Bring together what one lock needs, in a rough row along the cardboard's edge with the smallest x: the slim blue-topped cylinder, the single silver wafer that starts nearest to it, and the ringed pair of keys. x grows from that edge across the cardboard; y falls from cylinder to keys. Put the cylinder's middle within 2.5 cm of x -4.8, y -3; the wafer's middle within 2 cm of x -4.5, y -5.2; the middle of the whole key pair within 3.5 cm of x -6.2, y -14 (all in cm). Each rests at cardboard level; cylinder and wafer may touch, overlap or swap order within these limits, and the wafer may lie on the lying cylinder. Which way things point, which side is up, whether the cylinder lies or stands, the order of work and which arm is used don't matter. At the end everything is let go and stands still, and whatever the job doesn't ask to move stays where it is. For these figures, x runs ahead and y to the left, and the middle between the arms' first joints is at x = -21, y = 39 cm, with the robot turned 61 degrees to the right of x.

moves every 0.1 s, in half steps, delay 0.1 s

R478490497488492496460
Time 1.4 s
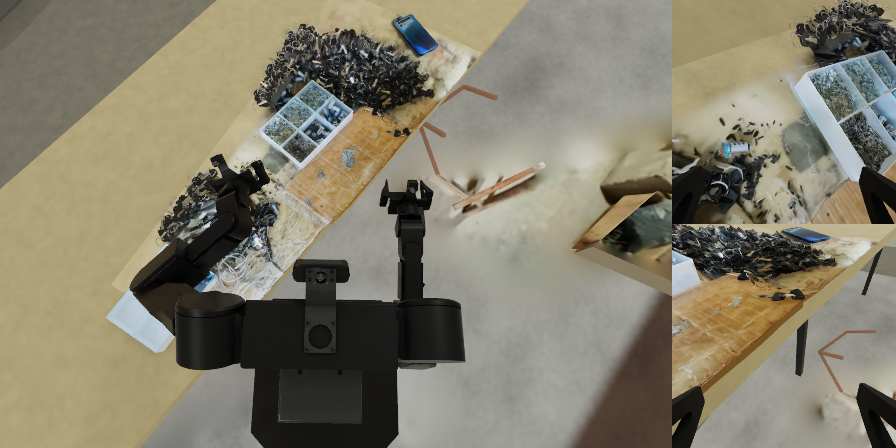C573 R550784371499534594600501501099e561784251 L437769372501559581588461527099e384756290

R456480494475482489460
R432456500482478489460
R432448506487480487468
R444464502491484492483
R439474499490484495500
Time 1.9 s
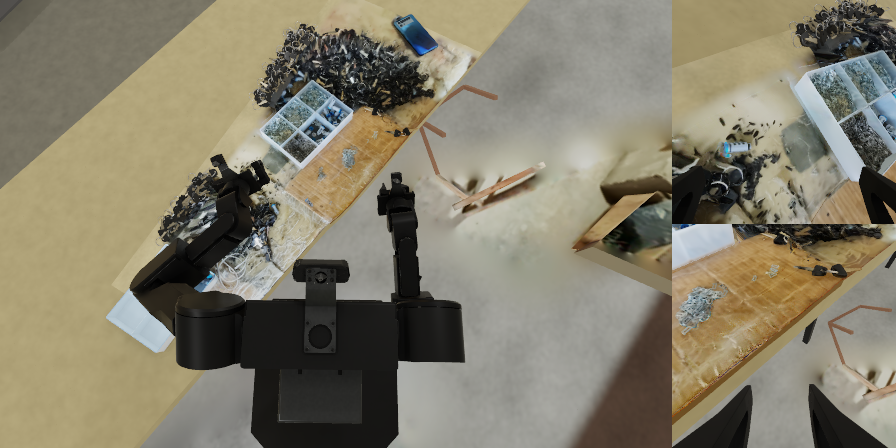C573 R539782368491554583599495514033e561784257 L437769372501559581588461527099e384756290

R431482496482484491500
R435476503490486495500
R427474503491484499500
R424486494483482493500
R430482500488484496500
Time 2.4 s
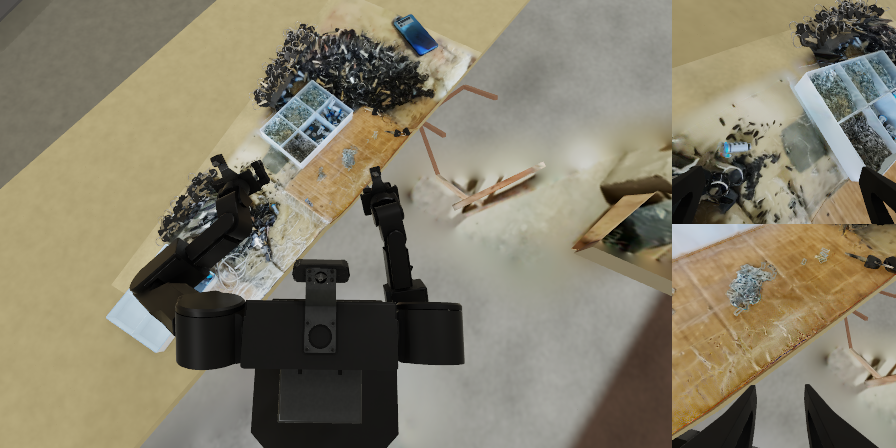C573 R526781365486569571596491528031e558784266 L437769372501559581588461527099e384756290

R429484503489486497500
R425494498481484494500
R429494501485484494500e482492554
R429494503486484496500e486488558
R429504494478482492500
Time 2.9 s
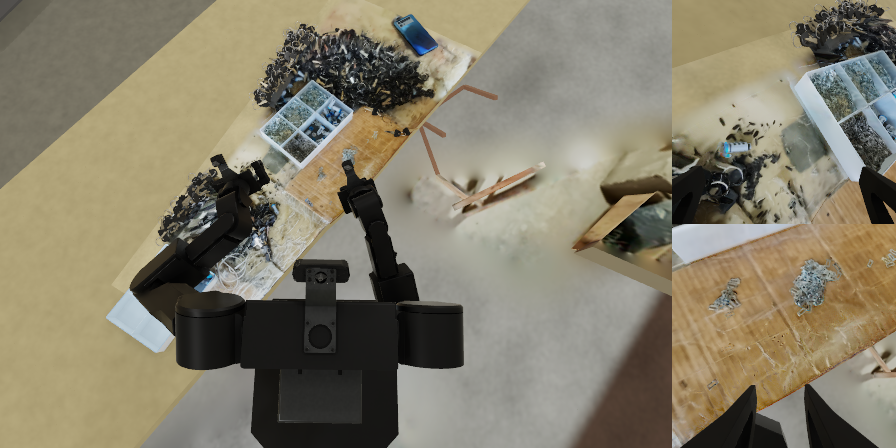C573 R510779363482580558591491541031e553782278 L437769372501559581588461527099e384756290

R441506499483486493500
R426502500484484497500
R426508493478480491500e654344733
R479518505487480468500e618356695
R480530504486484471500e536392627
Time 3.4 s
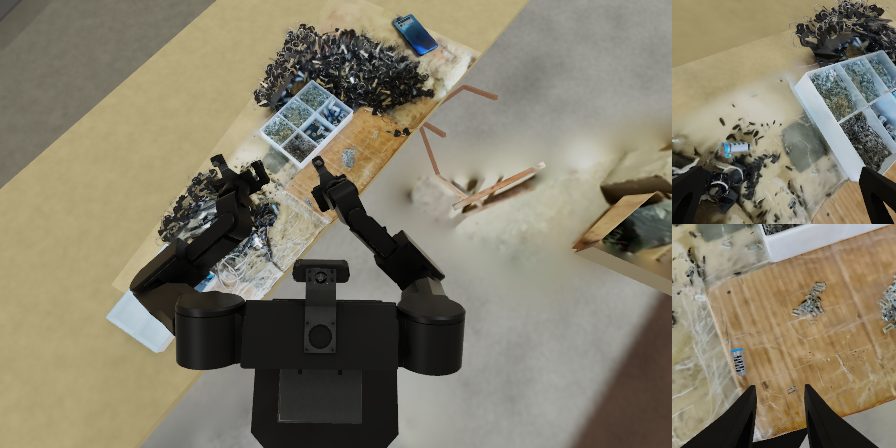C573 R492779361476588540584498554031e564770303 L437769372501559581588461527099e384756290

R454532490482484485500
R455524492486488490500
R458510501490492495500
R468506504492492494500
R475510502492492494500e482460540
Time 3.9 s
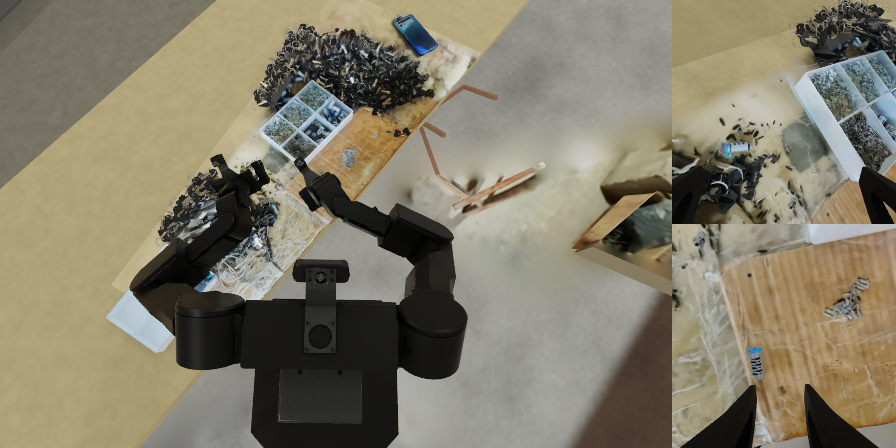C573 R485784359482595526577497563031e565755322 L437769372501559581588461527099e384756290

R480510503494494494500e486458541
R486504509497494492500
R483506506494494496500
R479508501493494498500e484468528
R480506503495494497500e484458535
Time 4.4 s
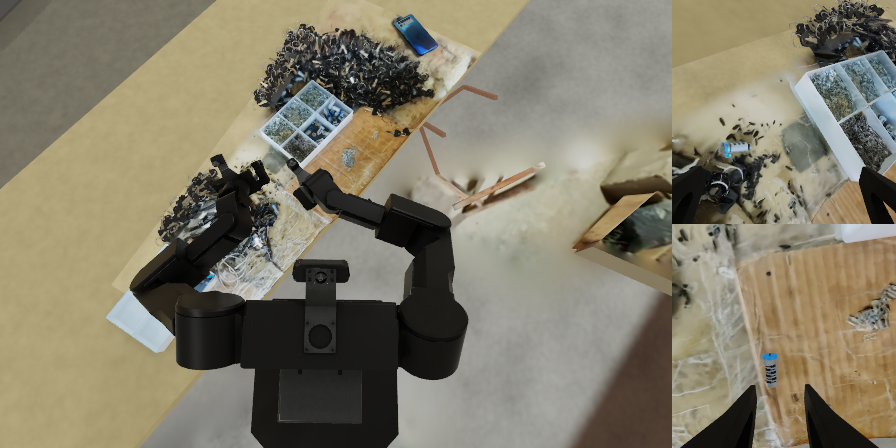C573 R481787357484597516574501568031e562749328 L437769372501559581588461527099e384756290

R492498513502496493500
R494500508
R491502499e492488509
R491500499e494488508
R494496506
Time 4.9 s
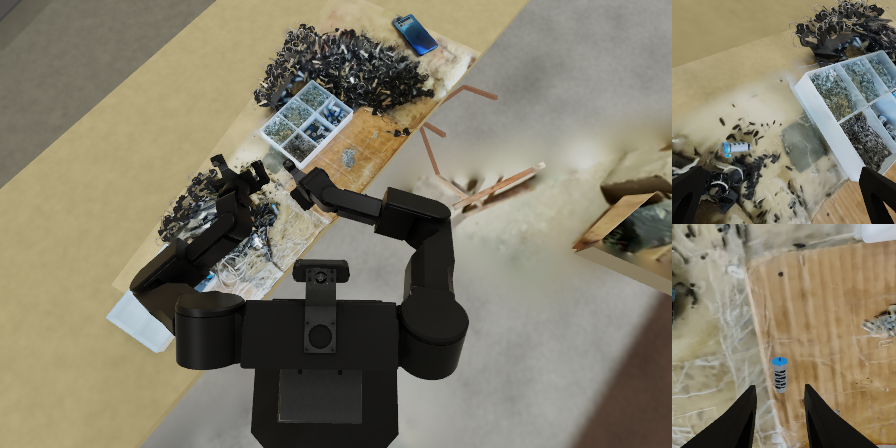C573 R480788358486598514572501569031e561744332 L437769372501559581588461527099e384756290

R494494506
R495496504
R496498501
hold
hold
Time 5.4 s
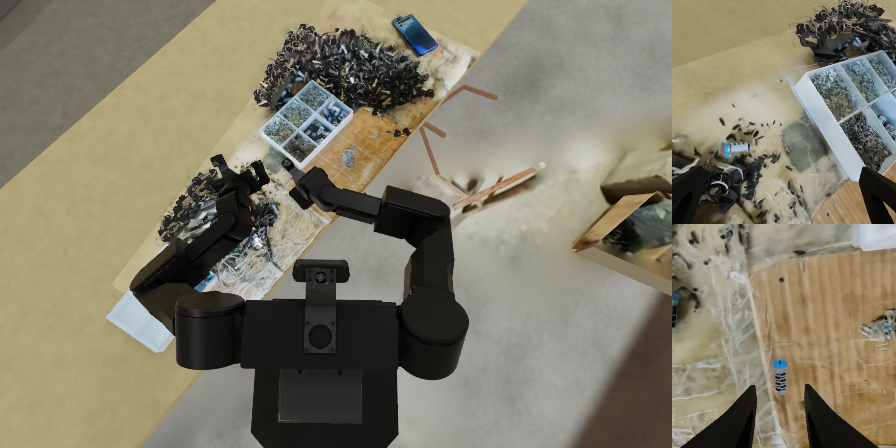C573 R479788358486598515572500569031e560743332 L437769372501559581588461527099e384756290

hold
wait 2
R504514494
R509526489
R512528485
R513534487e511484507
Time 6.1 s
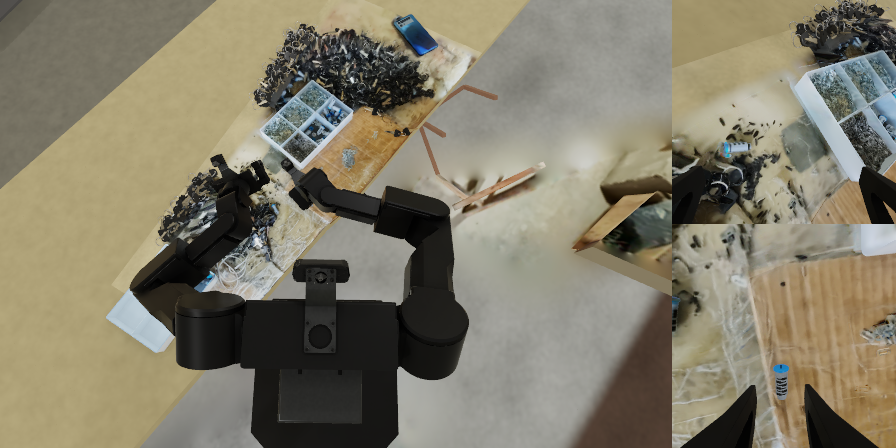C573 R478788358485598516572499570031e560742333 L437769372501559581588461527099e384756290

R513538489e510478511
R524528502502500493500
R526518514
R523520507
R522524503e511484507
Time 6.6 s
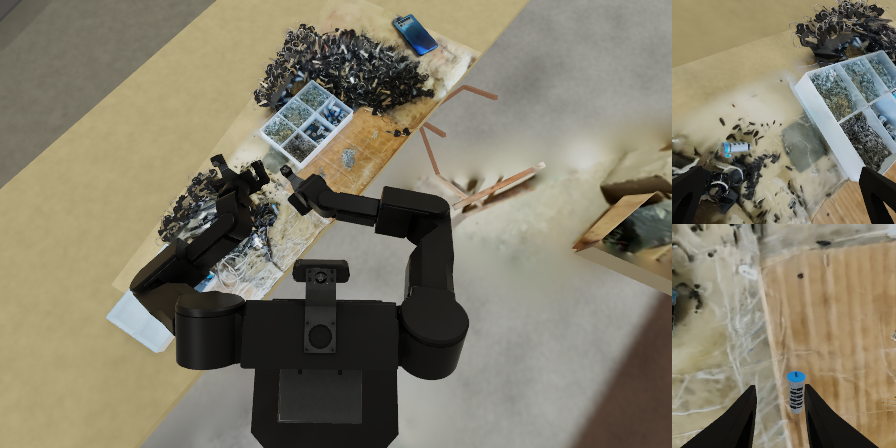C573 R477794356484598515571501570031e559741334 L437769372501559581588461527099e384756290

R521528499e509482508
R525518504500500494500
R524520502
R522518501
R521518499
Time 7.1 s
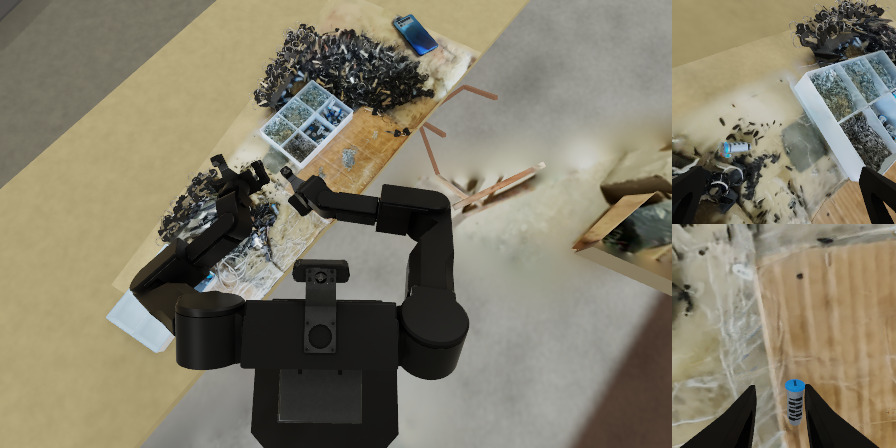C573 R477796357484597516571500570031e559738335 L437769372501559581588461527099e384756290

R521516499e511494501
R521514499e511494501
R523508505
R521508506
R521508506
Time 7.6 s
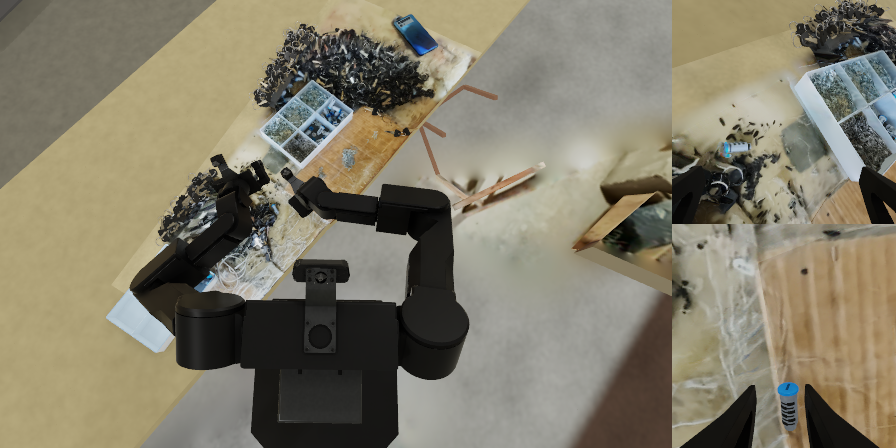C573 R477797356484598515571501571031e559738336 L437769372501559581588461527099e384756290

R520508504
R518508504
R514506504
R511506503
R511508503
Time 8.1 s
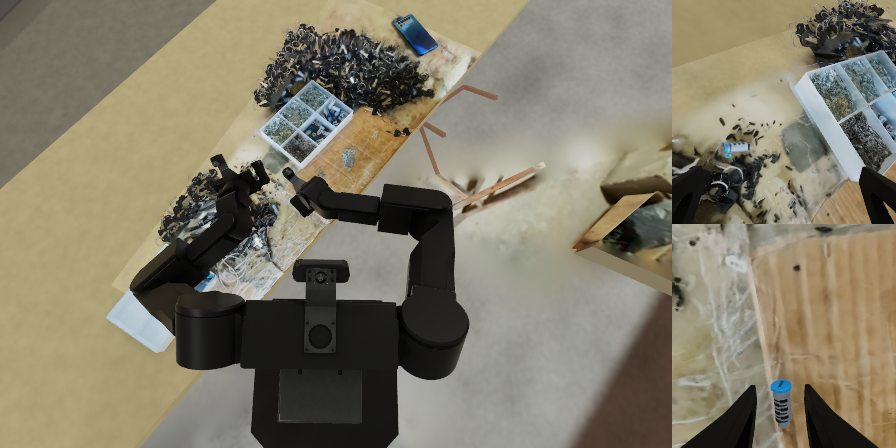C573 R478797356484598515571501571031e560737336 L437769372501559581588461527099e384756290

R511506501499504498475
R511506503499504498475
R501506496497500499488
R497504497
R497504497
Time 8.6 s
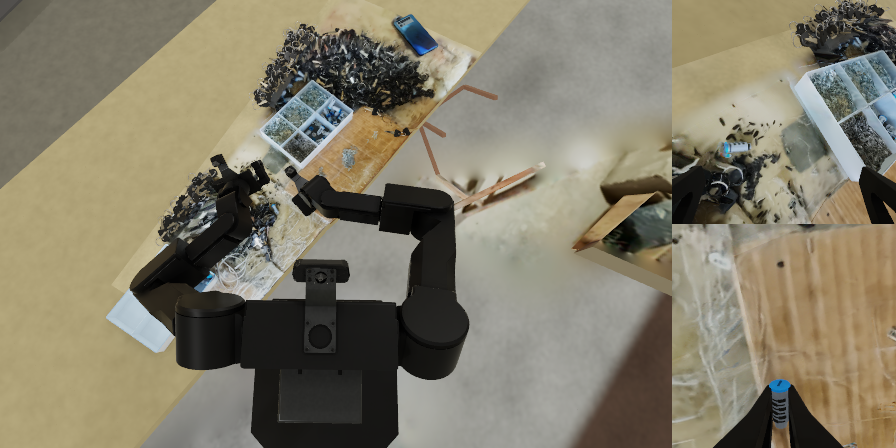C573 R480797357485598516572500569010e561737336 L437769372501559581588461527099e384756290

R497504499
R497492497
R497480497
R516470505500488500491
R532460514501478504491
R554460530505480503491
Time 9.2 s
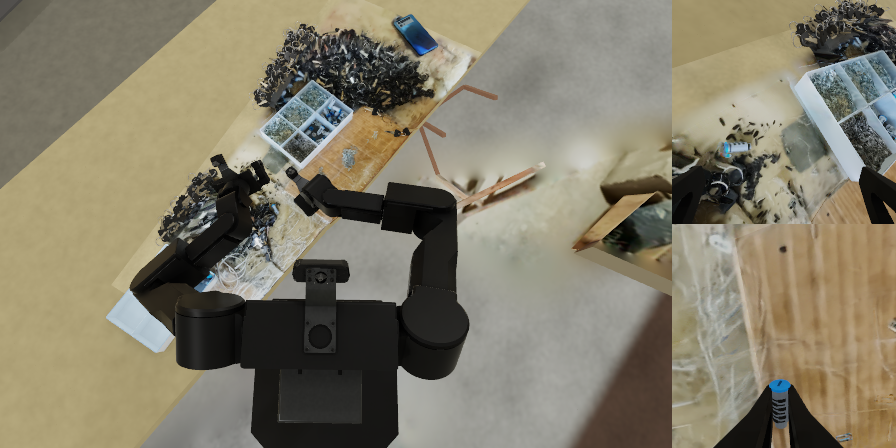C573 R483796357486598512568500573009e563735336 L437769372501559581588461527099e384756290

R558470529503482503491e563446504
R538476519502486506491e546454504
R542480524507484502491
R539490514503480503491
R543494515501486502491
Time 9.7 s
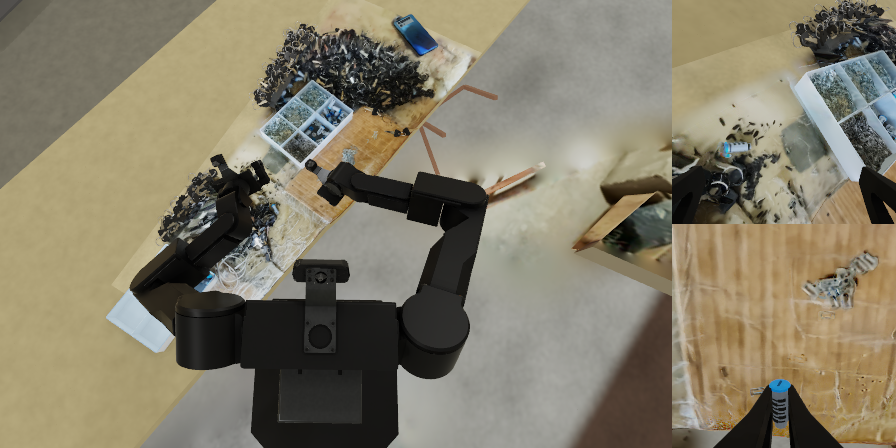C573 R498793362483598511556500583009e578726335 L437769372501559581588461527099e384756290

R527492516502494499491
R515496514503492501491
R505498509503486503491
R516502511502490499491
R515500514502494499491
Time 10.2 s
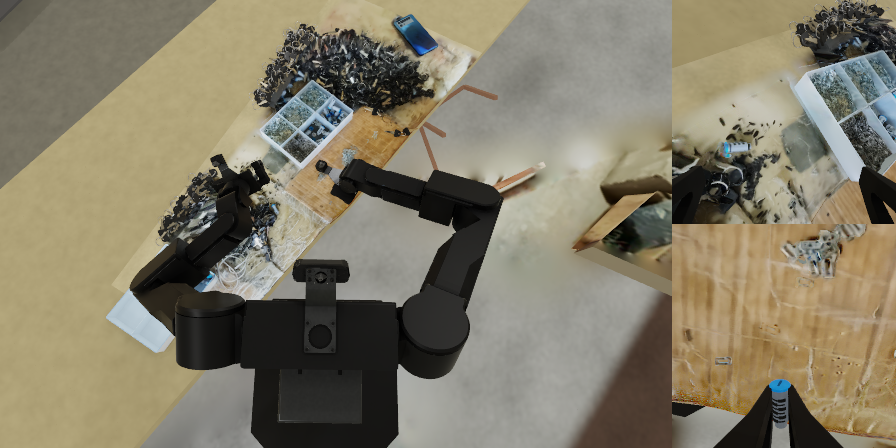C573 R505794364482598509548501588009e584723334 L437769372501559581588461527099e384756290

R506496513503494501491
R501494508503494501491
R498498507
R493504504
R491502503
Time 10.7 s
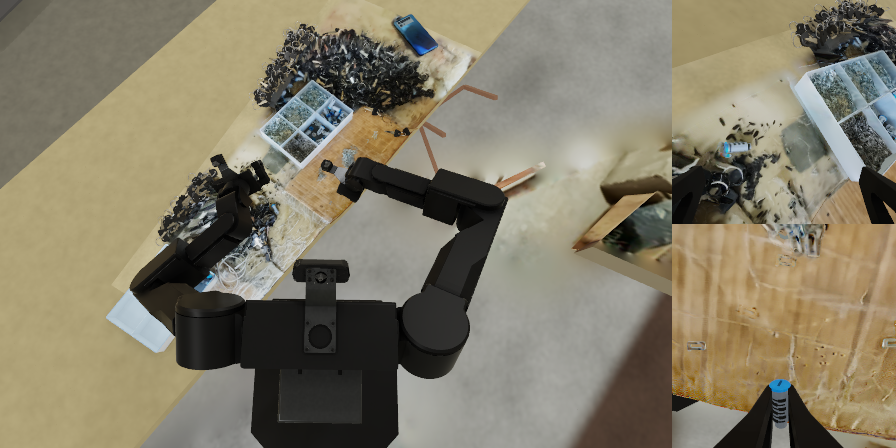C573 R509796366482598508545501589009e585721333 L437769372501559581588461527099e384756290

R489502499
R487502498
R486502496
R486500496
R484498497
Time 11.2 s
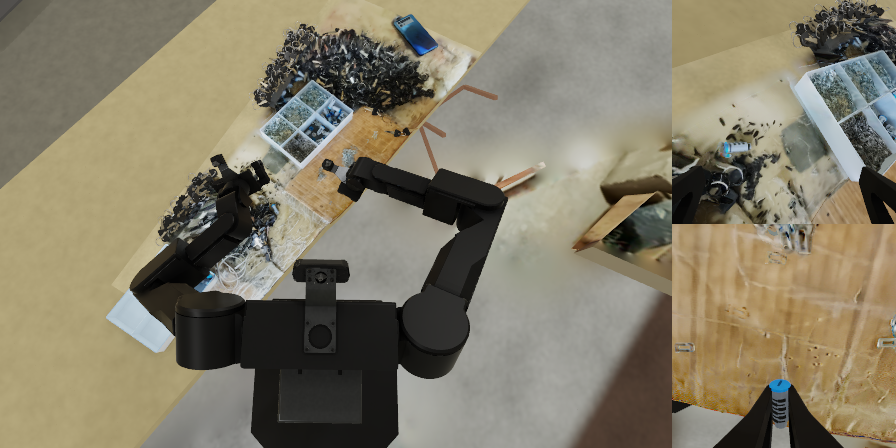C573 R509796367482598509545500589009e585721333 L437769372501559581588461527099e384756290

R484498497
R484498497
R488498496
R488498496
R488498496
R491500497
R496500499
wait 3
R500500500500500500519
R500500500500500500519
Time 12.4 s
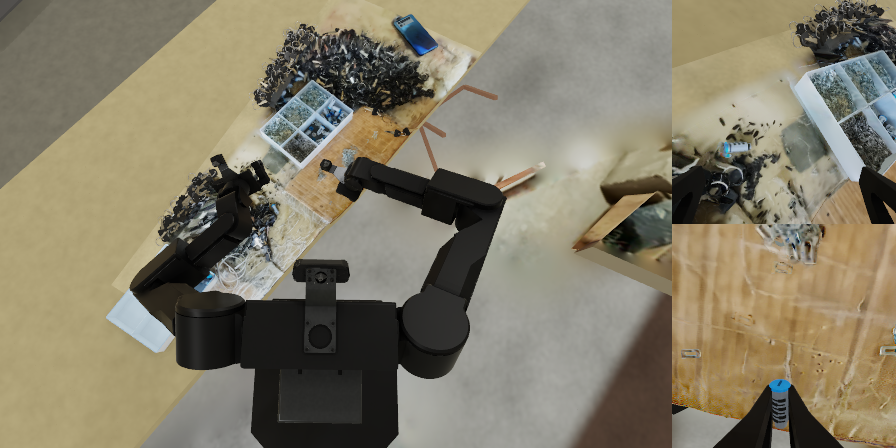C573 R508796367482598509545500589011e585722334 L437769372501559581588461527099e384756290

R500500500500500500515
hold
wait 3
R500490500
R500482500
R500468500
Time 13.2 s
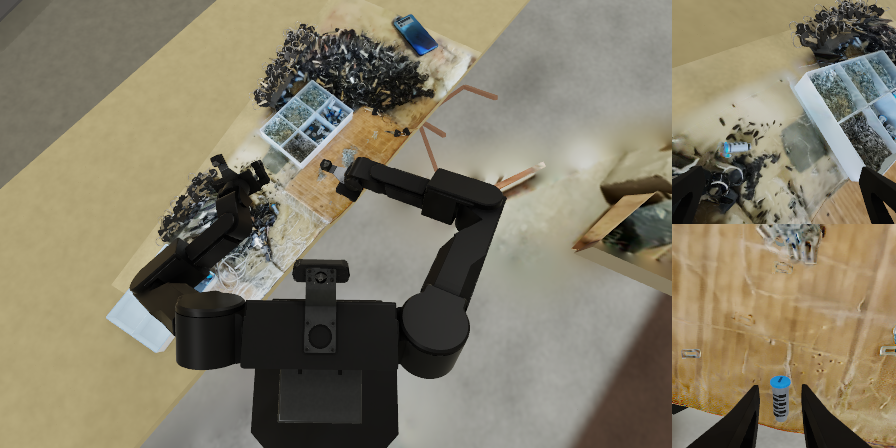C573 R508796367482598509544500590027e584721334 L437769372501559581588461527099e384756290

R499456503
R478454492498502494500
R461458479496506487500
R442464471494502489500
R442486471494496494500
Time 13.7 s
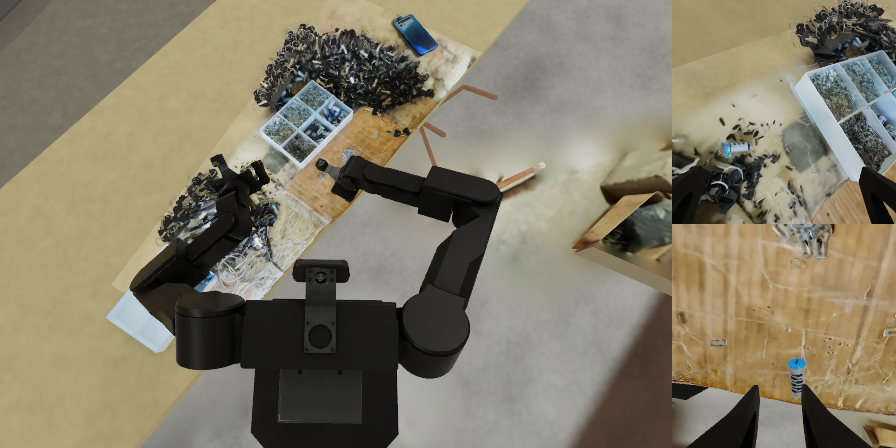C573 R505791363491599505548500588027e581720336 L437769372501559581588461527099e384756290

R468506486497500492500
R486516490497504491500e464486518
R489518493495504491500e466480518
R492508501499500490500
R492502509500502494500
